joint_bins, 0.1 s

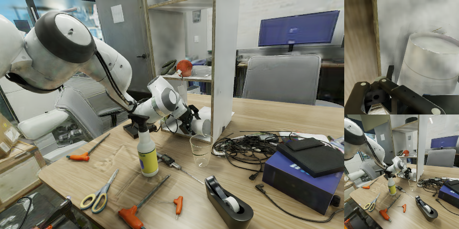R joints 28 68 -31 -79 -4 164 115, 820 19 44, 47 -34 -82, 88 6 48, 85. Camera 125 -341 486, 73 54 -42, 56 -82 -8

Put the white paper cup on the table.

128 128 128 128 128 128 128 255
